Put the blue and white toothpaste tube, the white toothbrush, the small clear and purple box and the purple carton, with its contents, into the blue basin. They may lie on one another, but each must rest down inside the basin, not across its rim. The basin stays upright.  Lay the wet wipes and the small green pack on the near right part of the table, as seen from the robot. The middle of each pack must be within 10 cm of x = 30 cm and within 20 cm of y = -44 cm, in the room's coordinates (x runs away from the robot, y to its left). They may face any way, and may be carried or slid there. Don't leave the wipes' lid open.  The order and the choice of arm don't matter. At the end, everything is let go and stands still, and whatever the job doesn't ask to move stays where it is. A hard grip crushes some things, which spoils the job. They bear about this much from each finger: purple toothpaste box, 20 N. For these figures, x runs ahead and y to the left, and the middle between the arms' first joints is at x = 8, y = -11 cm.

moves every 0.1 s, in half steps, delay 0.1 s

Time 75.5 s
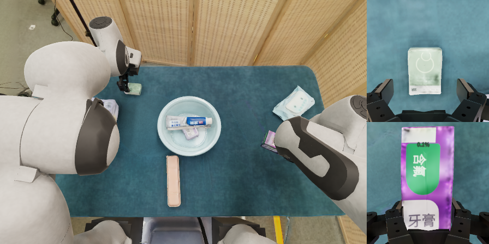C569 R595674292501600498458499409050e554543205 L441694372501600500490500401078e450571271

R415494508503494502500
R415494508503494502500
R413494507503494502500
R401494511502492504500
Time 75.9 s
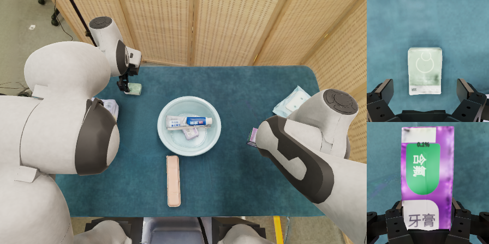C569 R583674295501600499466499406050e553543204 L441694372501600500490500401078e450571271

R418494508
R415494508501496503500
R413494512502494501500
R402492517502492501500
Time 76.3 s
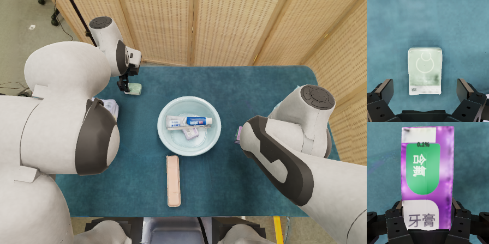C569 R571674298501600499472499404050e552543204 L441694372501600500490500401078e450571271

R418492515502496504500
R416492518502494504500
R415494520501494503500
R405498523501492503500
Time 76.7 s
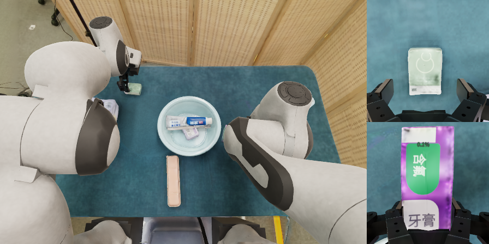C569 R560673300502600500480500402050e552543204 L441694372501600500490500400078e450571271

R420500519
R415502520500494504500
R414502522500494504500
R403500527500492504500
